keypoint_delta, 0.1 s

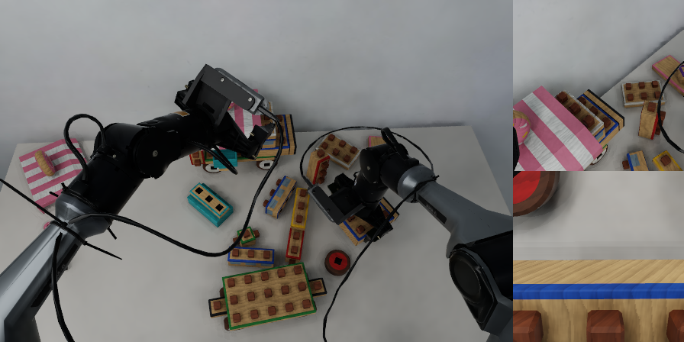R 206 749 358, -1 100 1, -53 -1 85, 95. L -22 466 408, 53 50 69, 76 8 -64, 99. Camera 800, 0 84 54, 100 0 0

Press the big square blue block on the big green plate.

R470467484470502539522498475 L497501496502503495495504501
